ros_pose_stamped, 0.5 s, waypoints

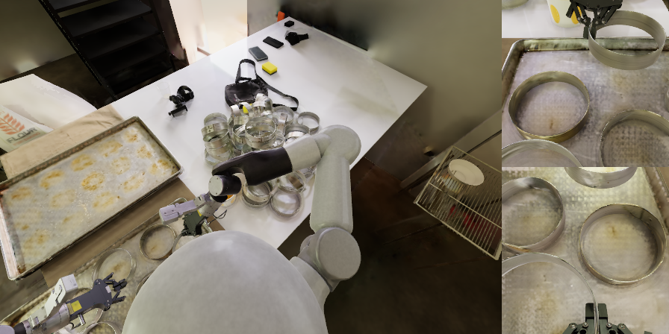R 353 1 87, 16 68 -72, 97 -22 1, 4. L 359 237 69, 0 -72 -69, -100 0 0, 4. Camera 68 -42 807, 38 -36 -85, -68 -73 0
right_pose: {position: {x: 0.3526, y: 0.0011, z: 0.0871}, orientation: {x: -0.723, y: -0.579, z: -0.297, w: 0.231}}
right_gripper: {position: 0.0038}
left_pose: {position: {x: 0.3595, y: 0.2365, z: 0.0693}, orientation: {x: 0.652, y: -0.649, z: 0.278, w: 0.277}}
left_gripper: {position: 0.0039}

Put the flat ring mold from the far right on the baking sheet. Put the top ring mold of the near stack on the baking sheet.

right_pose: {position: {x: 0.3496, y: 0.0245, z: 0.0614}, orientation: {x: -0.714, y: -0.602, z: -0.270, w: 0.233}}
right_gripper: {position: 0.0000}
left_pose: {position: {x: 0.3593, y: 0.2364, z: 0.0692}, orientation: {x: 0.652, y: -0.649, z: 0.279, w: 0.277}}
left_gripper: {position: 0.0000}
